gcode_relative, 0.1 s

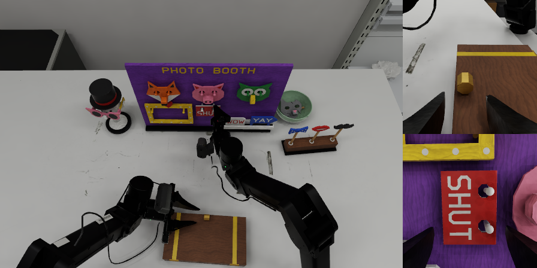R 516 -34 134, 98 21 -2, 2 -1 100, 73. L 202 35 72, -7 -96 -29, -100 7 2, 38. Camera 5 0 908, 49 1 -87, 1 -100 -1

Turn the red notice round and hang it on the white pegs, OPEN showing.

T1 G91 G1 X2.0 Y0.2 Z-0.6 A0.0 B0.0 C0.0 S74.3
T2 G91 G1 X0.0 Y0.0 Z0.0 A0.0 B0.0 C0.0 S38.2
